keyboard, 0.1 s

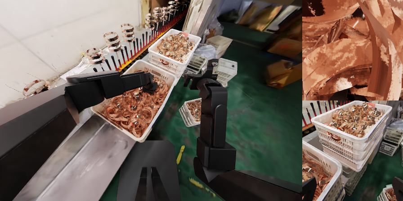R 246 318 339, -1 35 94, 100 -1 2, 99. L 38 547 373, 33 94 -5, 93 -34 -17, 4. Base. Camera 730, 4 87 49, 100 -4 0

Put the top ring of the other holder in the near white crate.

L> z20
